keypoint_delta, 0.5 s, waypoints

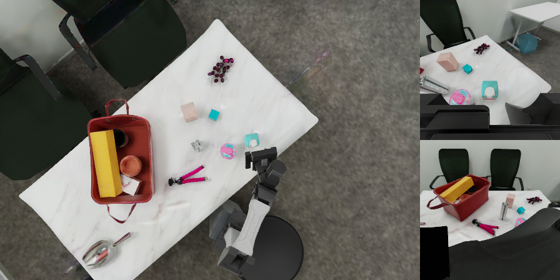R 193 1385 28, -15 60 79, 98 1 18, 72. Camera 1545, 0 100 6, 100 0 0

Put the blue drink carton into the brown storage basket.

R491551558495500496494500501
